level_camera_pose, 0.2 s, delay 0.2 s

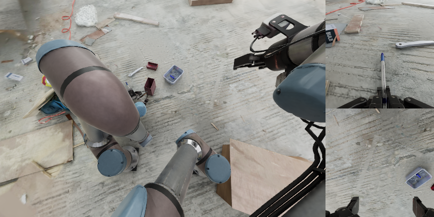R 309 325 285, 3 87 49, -100 2 3, 87. L -257 733 395, -39 62 68, 87 1 50, 8. Camera 754, -2 94 34, 100 2 0
R577581321503587549400502503087 L436683349461562568587501550008

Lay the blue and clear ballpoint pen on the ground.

L435684349461562568587500550000
